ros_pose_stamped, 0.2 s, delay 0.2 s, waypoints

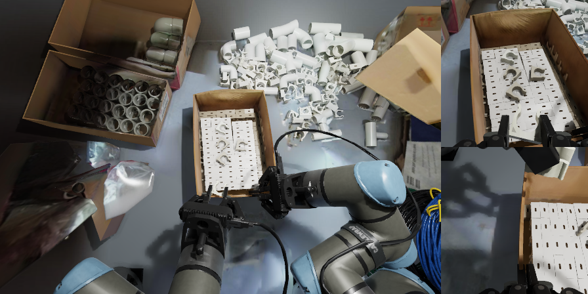R 316 -94 146, -11 59 -80, 99 11 -5, 4. L 322 4 220, 60 -14 -79, -10 -99 9, 33. Camera 352 1 771, 14 0 -99, 2 -100 0
right_pose: {position: {x: 0.3162, y: -0.0937, z: 0.1464}, orientation: {x: -0.639, y: -0.701, z: -0.192, w: 0.253}}
right_gripper: {position: 0.0042}
left_pose: {position: {x: 0.3223, y: 0.0042, z: 0.2202}, orientation: {x: 0.945, y: -0.033, z: 0.320, w: 0.061}}
left_gripper: {position: 0.0334}

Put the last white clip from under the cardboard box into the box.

right_pose: {position: {x: 0.3005, y: -0.0953, z: 0.1131}, orientation: {x: -0.625, y: -0.713, z: -0.232, w: 0.215}}
right_gripper: {position: 0.0000}
left_pose: {position: {x: 0.4308, y: -0.0257, z: 0.1602}, orientation: {x: 0.939, y: -0.067, z: 0.331, w: 0.066}}
left_gripper: {position: 0.0000}
